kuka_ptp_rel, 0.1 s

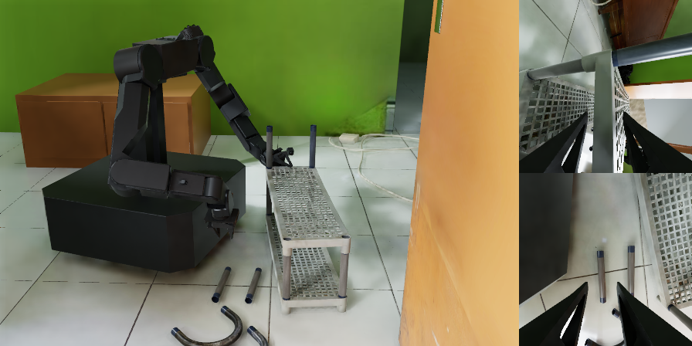R joints -12 34 31 -85 2 71 34, 295 -209 173, -1 30 -95, 99 13 3, 41. L joints -1 -49 -46 81 119 -25 5, 364 285 241, 86 -43 -27, 14 -31 94, 52. Camera 946 -1666 972, -32 88 -34, 94 34 0

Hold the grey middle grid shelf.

R: PTP_REL {A1 0.16, A2 1.11, A3 -0.05, A4 -2.00, A5 -3.22, A6 -0.50, A7 0.07}
R: GRIP(51.0)
L: PTP_REL {A1 0.01, A2 -0.06, A3 0.03, A4 0.13, A5 -0.05, A6 0.23, A7 0.08}
L: GRIP(40.6)
